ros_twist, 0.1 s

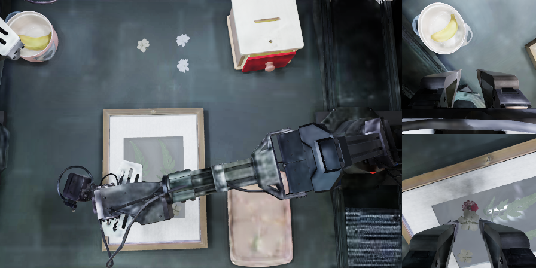R -112 64 57, 0 -2 -100, 97 -26 0, 27. L 187 303 167, 1 -1 -100, -57 -82 0, 24. Camera -79 -55 810, 14 -4 -99, -1 -100 4

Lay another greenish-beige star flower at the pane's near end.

right_twist: {linear: {x: -0.049, y: 0.000, z: -0.003}, angular: {x: 0.00, y: 0.00, z: 0.00}}
right_gripper: {position: 0.025}
left_twist: {linear: {x: 0.000, y: 0.000, z: 0.000}, angular: {x: 0.00, y: 0.00, z: 0.00}}
left_gripper: {position: 0.024}
